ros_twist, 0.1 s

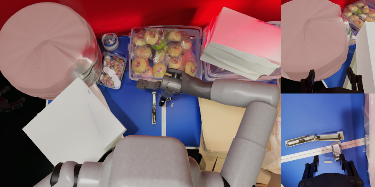R 332 -59 77, -5 5 -100, 98 -17 -6, 47. L 257 532 339, 70 -40 -59, -48 -88 3, 72. Camera 123 34 1162, 21 1 -98, 7 -100 0

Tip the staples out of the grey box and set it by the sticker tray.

right_twist: {linear: {x: 0.064, y: -0.112, z: -0.080}, angular: {x: -0.10, y: 0.11, z: 0.80}}
right_gripper: {position: 0.048}
left_twist: {linear: {x: 0.000, y: 0.000, z: 0.000}, angular: {x: 0.00, y: 0.00, z: 0.00}}
left_gripper: {position: 0.072}
